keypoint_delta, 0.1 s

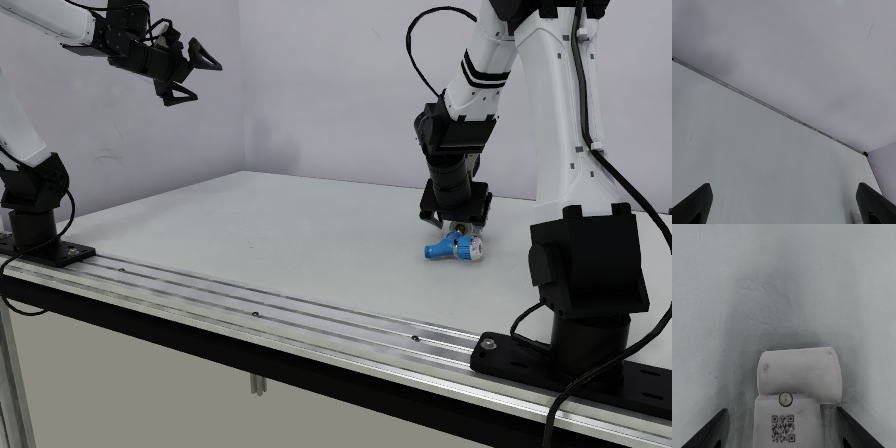R 220 267 885, 30 76 58, 89 -1 -45, 65. L -277 25 1132, 68 30 67, 67 -64 -39, 94. Camera 294, 0 29 96, 100 0 0

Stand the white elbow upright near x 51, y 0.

R501508498494504497503503493 L500500500500500500500500500
